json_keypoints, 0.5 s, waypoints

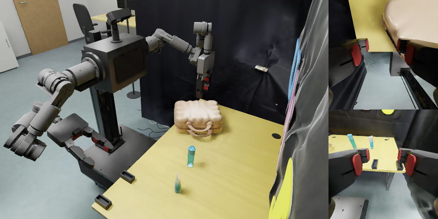R 238 -421 164, 93 4 -35, 5 -100 2, 106. L 386 424 176, 2 -2 -100, -4 -100 2, 106. Camera 933 -889 978, -46 68 -56, 83 56 0
{"right": {"points": [125.8, -425.7, 206.3, 234.9, -358.2, 162.6, 241.0, -484.1, 165.2]}, "left": {"points": [384.0, 426.7, 295.6, 383.8, 361.5, 176.7, 388.4, 487.4, 174.5]}}

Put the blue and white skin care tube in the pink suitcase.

{"right": {"points": [172.1, -419.7, 227.3, 276.7, -340.4, 193.9, 297.8, -464.2, 203.4]}, "left": {"points": [400.1, 402.2, 329.7, 409.6, 316.4, 225.2, 401.9, 439.4, 199.4]}}
